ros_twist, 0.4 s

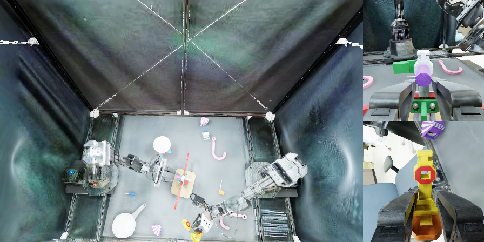R -256 -49 135, -40 72 -57, 54 -32 -78, 18. L -15 21 134, -23 -97 -1, -97 23 0, 19. Camera -219 16 1240, 44 -1 -90, 1 -100 1

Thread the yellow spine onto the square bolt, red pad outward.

right_twist: {linear: {x: 0.092, y: -0.008, z: 0.001}, angular: {x: 0.55, y: -0.42, z: -0.11}}
right_gripper: {position: 0.000}
left_twist: {linear: {x: -0.001, y: -0.002, z: 0.001}, angular: {x: 0.00, y: 0.00, z: 0.00}}
left_gripper: {position: 0.006}
